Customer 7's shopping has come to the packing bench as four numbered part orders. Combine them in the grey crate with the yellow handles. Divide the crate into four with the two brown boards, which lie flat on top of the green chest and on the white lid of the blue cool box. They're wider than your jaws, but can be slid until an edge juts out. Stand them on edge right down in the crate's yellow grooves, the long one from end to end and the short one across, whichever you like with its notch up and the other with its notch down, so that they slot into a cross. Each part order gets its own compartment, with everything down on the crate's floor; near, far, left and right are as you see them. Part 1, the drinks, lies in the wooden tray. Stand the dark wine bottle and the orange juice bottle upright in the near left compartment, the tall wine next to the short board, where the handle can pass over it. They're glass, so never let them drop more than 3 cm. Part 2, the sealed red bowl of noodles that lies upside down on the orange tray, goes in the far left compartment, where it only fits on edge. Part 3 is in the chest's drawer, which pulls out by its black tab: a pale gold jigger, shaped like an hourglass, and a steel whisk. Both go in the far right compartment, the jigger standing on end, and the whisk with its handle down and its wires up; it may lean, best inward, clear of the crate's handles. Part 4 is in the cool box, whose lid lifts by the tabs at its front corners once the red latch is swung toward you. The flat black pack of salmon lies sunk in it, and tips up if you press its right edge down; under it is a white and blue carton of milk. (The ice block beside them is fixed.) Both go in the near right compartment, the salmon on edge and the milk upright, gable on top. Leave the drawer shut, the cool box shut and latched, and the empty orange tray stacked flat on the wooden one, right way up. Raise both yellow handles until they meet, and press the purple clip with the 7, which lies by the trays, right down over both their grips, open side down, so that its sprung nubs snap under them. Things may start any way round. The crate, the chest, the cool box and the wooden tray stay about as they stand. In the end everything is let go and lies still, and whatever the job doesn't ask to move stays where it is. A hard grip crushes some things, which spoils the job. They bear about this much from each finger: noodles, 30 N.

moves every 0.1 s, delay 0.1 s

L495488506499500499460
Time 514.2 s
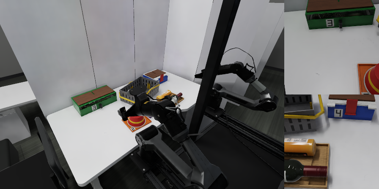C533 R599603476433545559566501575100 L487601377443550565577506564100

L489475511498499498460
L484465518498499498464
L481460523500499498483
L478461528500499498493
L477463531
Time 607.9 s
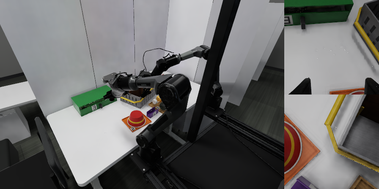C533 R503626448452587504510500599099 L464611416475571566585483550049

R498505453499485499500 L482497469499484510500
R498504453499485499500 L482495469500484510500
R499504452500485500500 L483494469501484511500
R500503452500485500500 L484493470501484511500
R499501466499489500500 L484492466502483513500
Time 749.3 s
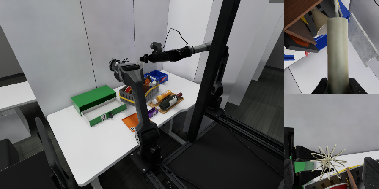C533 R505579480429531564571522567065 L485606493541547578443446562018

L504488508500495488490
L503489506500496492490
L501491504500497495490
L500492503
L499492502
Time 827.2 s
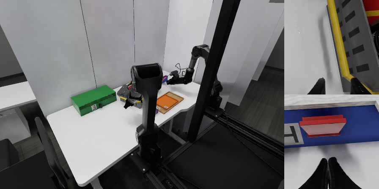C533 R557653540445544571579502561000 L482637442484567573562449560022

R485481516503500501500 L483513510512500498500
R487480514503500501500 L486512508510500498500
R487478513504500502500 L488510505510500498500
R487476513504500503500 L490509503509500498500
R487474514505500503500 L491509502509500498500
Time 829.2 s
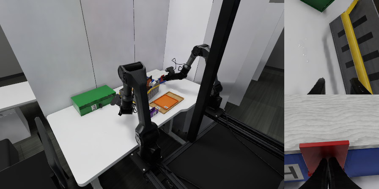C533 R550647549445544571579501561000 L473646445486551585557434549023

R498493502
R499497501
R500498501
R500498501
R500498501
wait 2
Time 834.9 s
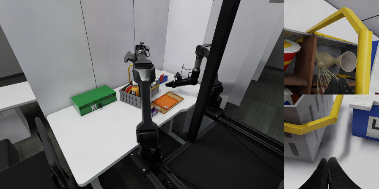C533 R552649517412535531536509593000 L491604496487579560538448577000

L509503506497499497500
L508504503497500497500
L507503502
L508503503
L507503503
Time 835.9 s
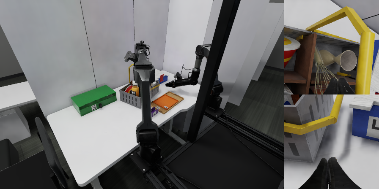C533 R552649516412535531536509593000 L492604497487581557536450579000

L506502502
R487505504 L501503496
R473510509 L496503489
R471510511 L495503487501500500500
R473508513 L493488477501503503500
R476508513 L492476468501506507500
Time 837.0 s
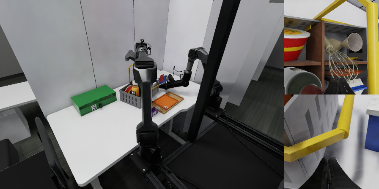C533 R537655520412536530535509593000 L495599485492581559550453572000

R495496505 L505486474499520516500
R495491505 L504491475498520516500
R497477508507502500500 L503496476497519515500
R498461511513504499500 L503500477496518514500
R499462511513504499500 L500500481497513511500
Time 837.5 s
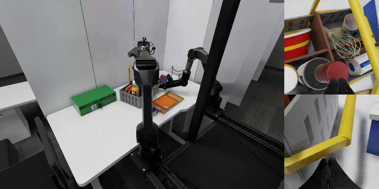C533 R535654521413537531536508593000 L500596476495581559576465555000

R499460507514504498500 L500502481496513511500
R498457505515503498500 L501504479496515511500
R497462503513502499500 L500504481496512510500
R495459500512502500500 L500505479496513510500
R493457497513502500500 L500506478496514511500
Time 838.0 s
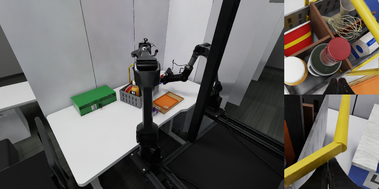C533 R535640523415534541540491591000 L503598470497583556589477540000

R494462497511501500500 L499505480496513510500
R491461494511500500500 L499505480496514510500
R490459491510500501500 L500506478496515511500
R490464492509500501500 L499505480496513509500
R488463490509499501500 L500506479496513510500
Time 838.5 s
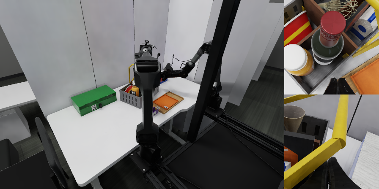C533 R532627520416530545541479589000 L505601464498586552597488522000

R485460487509498501500 L500507477496515510500
R486464489508498502500 L499506479496513509500
R485467488506498502500 L498507478496515510500
R485469487505498502500 L500508475495517511500
R483469483505497502500 L501511471494520512500
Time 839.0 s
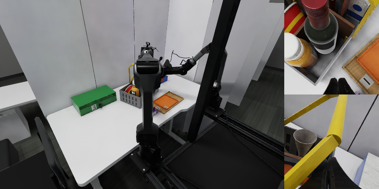C533 R527617514415527545538472588000 L508604458500588548600499503000

R482470482505497502500 L501513470494521512500
R481472481504496502500 L501516469493521511500
R481473480503496501500 L501518469493521511500
R481475479502496501500 L501521469492521511500
R481476478502496501500 L500523470491521510500
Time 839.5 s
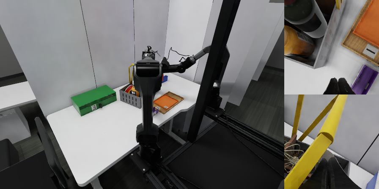C533 R520610506412526541532469590000 L511610448502591541596510473000

R483480481502496501500 L499526471490521510500
R486483485502497501500 L499529471489521509500
R489485488501498501500 L499530471488519508500
R491486490 L498527473489516507500
R492486492501499501500 L498524477490514506500
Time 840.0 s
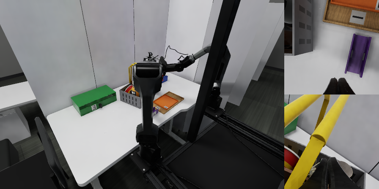C533 R514607498411528536527469591000 L513621439503596529583514446000

R494487496 L496517482492509504500
R495487497 L495515484493507504500
R495487497501499502500 L495514484493506503500
R495487497 L495514483493506503500
R496488498 L495513484493506503500
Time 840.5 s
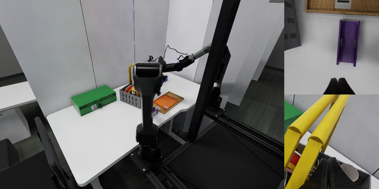C533 R512606495411529535526469591000 L513626434503597522575513435000

R496488498 L495512485493505503500
R496488498 L496512486493505503500
R495488497502499502500 L496512485493505503500
R495488496502498502500 L495511485493505503500
R495488496502498502500 L494509486494503503500
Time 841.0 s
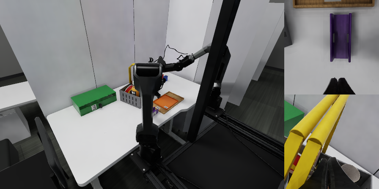C533 R512606495411530535526469592000 L514629432503598518571511430000

R495488496502498502500 L494506488495502502500
R495488496502498502500 L494505489496501502500
R495488496502498502500 L494504490496501502500
R495488496502498502500 L494504490496501502500
R496489496502498502500 L494504490496501502500
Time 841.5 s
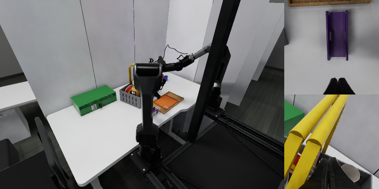C533 R512606495411530535526470592000 L514630431503599517569510429000

R496490496502498502500 L494503492497500502500
R497492496502499502500 L495501495
R498495497 L496500498
R498496497 L497499500
R498496497 L498499500
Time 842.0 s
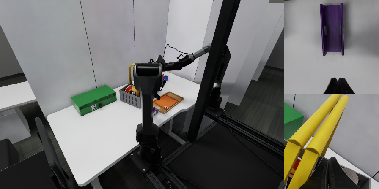C533 R511604495411529535526469591000 L514631429502599513568508428000

R498497497 L498499500
R498497497
R498497497
R498497497
R498497497
R512496502 L500499500500500500540
R526495507 L500500500500500500540
R538496513 L500500500500500500540
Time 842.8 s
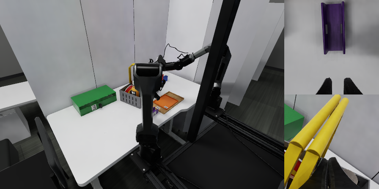C533 R512603494410528534524467591000 L513631429501599513568509428020

R534502516 L500500501500500500530
R523506515498503499500 L501514506497499500516
R512507511497503499500 L501528511494498500506
R509508509497503499500 L502533514493497500500
R508508509497504499500 L502537516494497500500
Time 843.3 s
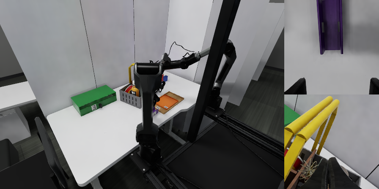C533 R520600496409526532522467592000 L513638429501600506569504428059

R508508509498504499500 L502538517496497500500
R508508510498504499500 L502538516496497500500
R506507508498503499500 L502527513498497500500
R504504505 L501522511
R502502503 L501520509
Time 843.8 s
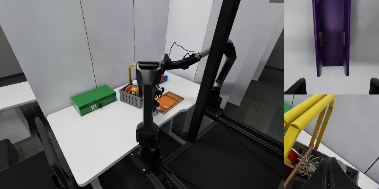C533 R521602498410527533524467591000 L514650432500600499571499429059

R501500501 L500520508
L500516505
L500515503
L500514502
L500515502
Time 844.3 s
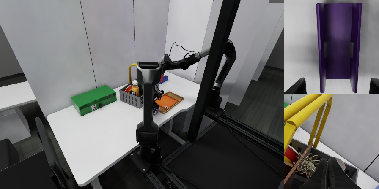C533 R522602498410528534525468591000 L514655434500600500571500430059

L500514501
L500514501
L500514502
L500512502
L500508502
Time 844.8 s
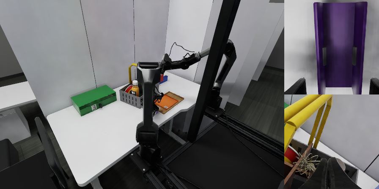C533 R522602498410528534525468591000 L513659434500600500571500430059

L500506501
L500505501
L500505501
L501505501
L501504500
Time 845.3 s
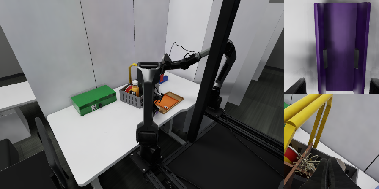C533 R522602498410528534525468591000 L513660434500600500571500430059

L500502500
hold
hold
hold
R505500508494505500540 L500500500500500500460
R510499515487510500540 L500500500500500500460
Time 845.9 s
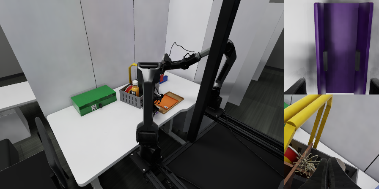C533 R522602498410528534525468592005 L513661434500600500572500430053

R514500519482514500540 L500500500500500500460
R516500519479515500526 L500500500500500500464
R514501514481513500512 L500485500500500500464
R512501510483511500500 L499470500501500500464
R510501508484509500500 L498457501502501500490
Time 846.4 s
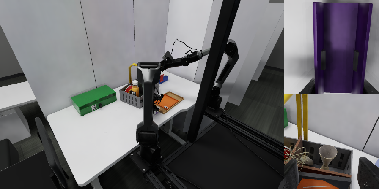C533 R527602504417536542541489591056 L513660434500600500572500430036

R507500505489506500500 L499464502
R507497505488506502500 L494466509510502501490
R508493505485508504500 L490466514517503502490
R510496501480509503500 L487463517523504503490
R511500497476508501500 L486464518525505504490
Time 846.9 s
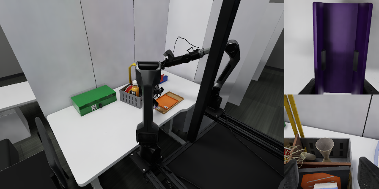C533 R531601506420542543551507586056 L511647435499599510571508430036

R511501492475507502500 L487465518525505504490
R509499489474506503500 L488464519525506504490
R507495486475505504500 L490463521526506505490
R505492484476503505500 L491462522526506505490
R504489481476502505500 L492461525526506505490
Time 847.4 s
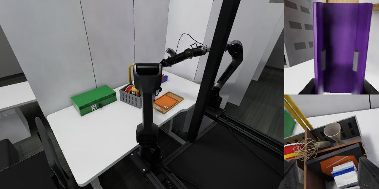C533 R535600503423552536558537572056 L506635442495591541564534432036

R503487478475501506500 L493460527526506504490
R501484475475500507500 L494459530526507505490
R500482473475499508500 L495457531526508505490
R500478470476497508500 L497456530526508506490
R500475469476496509500 L498454528525508506490
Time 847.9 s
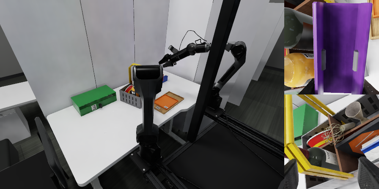C533 R536594494418554520556564553056 L503623452495573568555559441036

R500471466476494509500 L501452525526508505490
R500469465477493510500 L502449524526508505490
R501465463478492510500 L504447521527509505490
R502462462478491511500 L506446518526510505490
R504459460479489511500 L508445514526510505490
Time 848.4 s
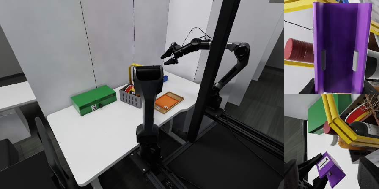C533 R536582482411546499543584533056 L503609462499549587544578456036

R505457459479487512500 L510445511525510505490
R508454457480485512500 L511444507526510505490
R511451457481485512500 L512444504526510505490
R509465469488489509500 L514444500526511505490
R505480482494493505500 L515445497525511505490
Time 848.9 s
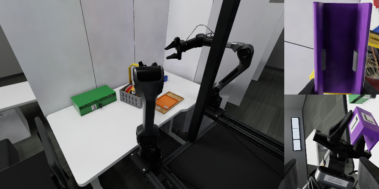C533 R539565468407528476526596513056 L507592467510521597533591477036

R502493492498496502500 L516449493523511505490
R500497497 L515454491521510505490
R500497497 L513460490518508504490
R500497497 L508470492513505503490
R500498498 L507474492511504502490
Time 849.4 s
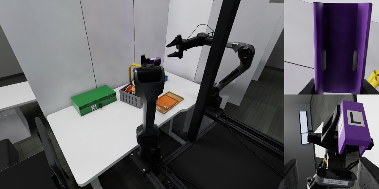C533 R540561465407525472523597510056 L512578466522498597526597496036

L506477492510504501490
L506477492510504501490
L506477492510504501490
L505478492509504501490
L505479492508503501490
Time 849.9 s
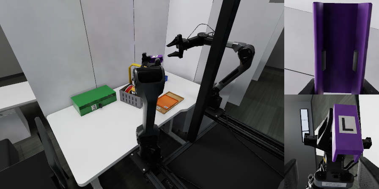C533 R540561464407524471522597511056 L514573464527490596524597503036

L505479492508503501490
L504480493508503501490
L503482494507502500490
L502485495506501500490
L501487496504500500490
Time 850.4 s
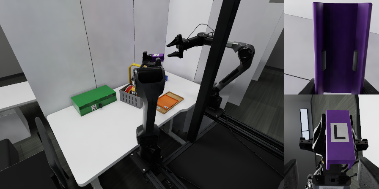C533 R540561465407524471522597511056 L516570463531486594522597507036

L501488496504500500490
L500488497504500499490
L500490497503500499490
L500492498
L499494499
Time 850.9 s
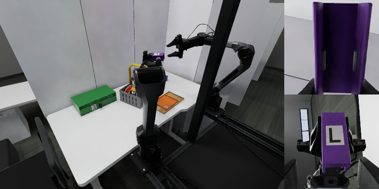C533 R540561465407524471522597511056 L516569462531484594522597510036

L499496500
L499498501
L500498501
L500498500
hold
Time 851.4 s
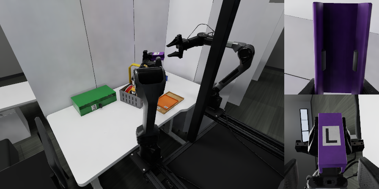C533 R540561465407524471522597511056 L516568462531483594522597511036

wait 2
R487504496
R476508493
R471509492
R478506498
R482504498
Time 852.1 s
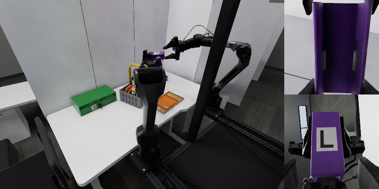C533 R534564462408525469523597511056 L516567462531482593523597511036

R484502498
R484502497
R486502498
R488501498
R489501498
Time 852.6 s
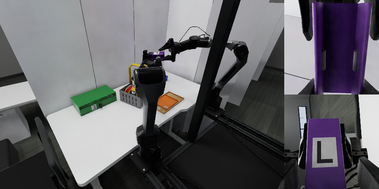C533 R528566460408525469523597511056 L516567462531482593523597511036

R490500499
R490500499
R491501499
R494500499
R496499500
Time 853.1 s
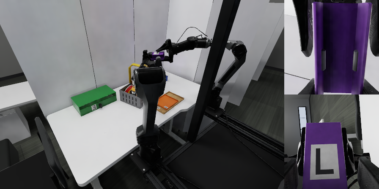C533 R524567459408525469523597511056 L516567462531482593523597511036

R498499501
R499498501
R499499501
R499499501
hold
R499499500500500500460
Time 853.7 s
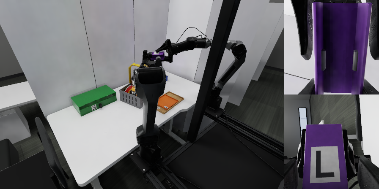C533 R524567459408525470523597511056 L516567462531482593523597511036

R500500500499500500460
R500500500499500500460
R500501500499500500465
R500501500499500500465
R500501500500500500465
